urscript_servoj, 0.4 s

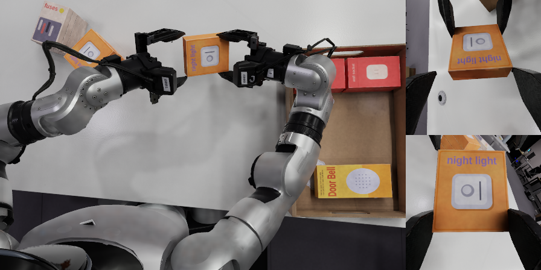R joints -38 -38 12 64 16 -59 81, 339 -148 111, 33 88 -35, 79 -5 61, 63. L joints -63 28 -60 -12 -10 45 -30, 324 -81 146, 42 -65 -63, -78 9 -62, 77. Camera 147 -198 740, 7 13 -99, 1 -99 -13
servoj([-0.6718, -0.6598, 0.2167, 1.1206, 0.2813, -1.0338, 1.4144]) # right
rq_move(48) # right
servoj([-1.0944, 0.4921, -1.0523, -0.2165, -0.1764, 0.7916, -0.5276]) # left
rq_move(4) # left

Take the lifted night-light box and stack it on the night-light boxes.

servoj([-0.6785, -0.6588, 0.1997, 1.1180, 0.2995, -1.0336, 1.4106]) # right
rq_move(91) # right
servoj([-1.1054, 0.3906, -1.0869, -0.0364, -0.1356, 0.7036, -0.4949]) # left
rq_move(0) # left
